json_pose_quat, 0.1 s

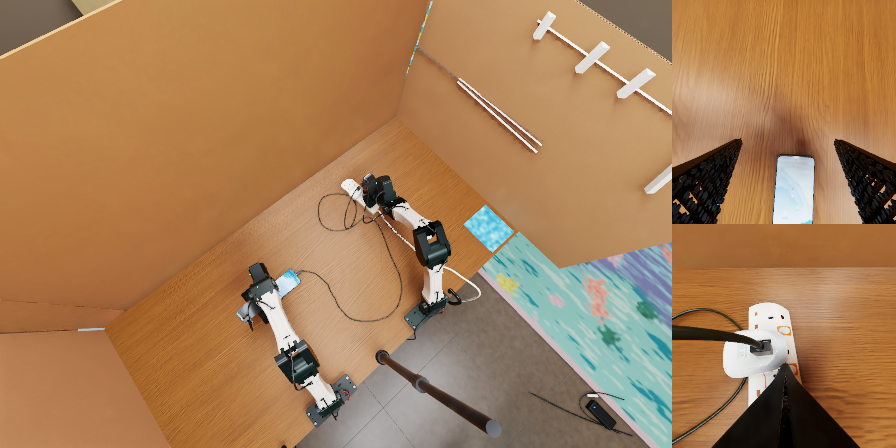R 539 -397 55, 71 -3 -70, -4 -100 1, 0. L 427 262 114, 4 51 -86, 100 6 8, 96. Camera 200 76 1299, 23 -21 -95, -65 -76 1
{"right": {"position": [0.539, -0.397, 0.055], "rotation": [0.009, 0.923, -0.015, 0.384], "gripper": 0.000}, "left": {"position": [0.427, 0.262, 0.114], "rotation": [0.167, -0.655, -0.707, -0.209], "gripper": 0.096}}

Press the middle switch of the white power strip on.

{"right": {"position": [0.540, -0.396, 0.053], "rotation": [0.006, 0.924, -0.012, 0.383]}, "left": {"position": [0.427, 0.263, 0.113]}}
